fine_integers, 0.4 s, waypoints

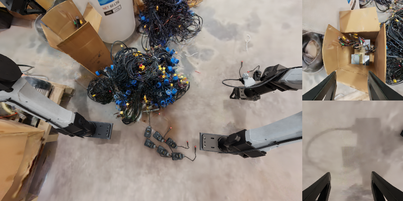R 269 -473 99, -1 1 -100, 0 -100 -1, 62. L 435 473 466, 52 -10 -85, -61 -74 -29, 50. Camera 49 -2 738, 23 7 -97, 10 -99 -4
26857,-47315,9933,-31309,-41,209,6195,43502,47252,46562,-27090,10917,-8260,4977

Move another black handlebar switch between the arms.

32364,-61695,7117,-30928,4832,212,6222,43507,47244,46544,-27104,10914,-8255,4992
